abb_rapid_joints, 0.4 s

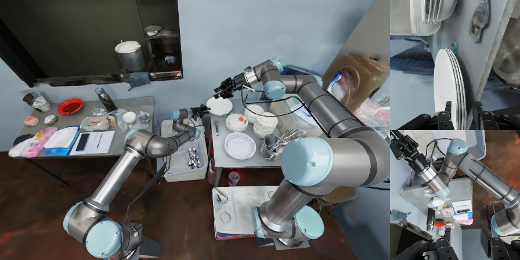R joints 84 -82 90 -104 -35 -82, 600 -107 399, 14 81 -57, -98 18 0, 45. L joints 59 -9 44 -192 -122 -77, 846 -112 27, 40 -85 -33, -14 30 -94, 33. Camera -97 50 971, 62 -3 -78, -7 -100 -1
T_ROB_R: MoveAbsJ [84.0,-81.6,89.8,-104.4,-35.1,-82.3], vmax, fine, tool0;
T_ROB_R: g_MoveTo 45.2;
T_ROB_L: MoveAbsJ [59.3,-9.4,44.4,-192.4,-122.0,-77.4], vmax, fine, tool0;
T_ROB_L: g_MoveTo 33.3;

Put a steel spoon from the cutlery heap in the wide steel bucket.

T_ROB_L: MoveAbsJ [60.8,-16.3,54.7,-195.5,-123.3,-76.7], vmax, fine, tool0;
T_ROB_L: g_MoveTo 25.4;
